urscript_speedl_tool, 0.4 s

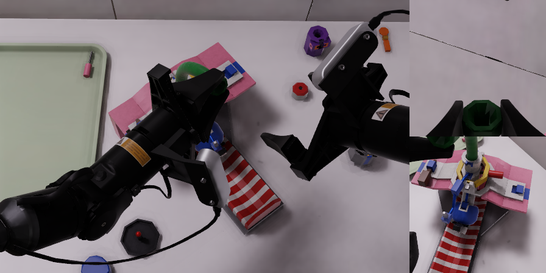R 108 595 319, -56 64 52, 62 -9 78, 98. L 6 579 345, 67 8 74, 19 94 -27, 25. Camera 864, -1 90 43, 100 1 0

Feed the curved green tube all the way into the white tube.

speedl(in_tool([0.000, 0.000, 0.000, 0.00, 0.00, 0.00]), a=5) # right
rq_move(3) # right
speedl(in_tool([-0.018, -0.001, 0.004, -0.04, 0.00, -0.14]), a=5) # left
rq_move(218) # left
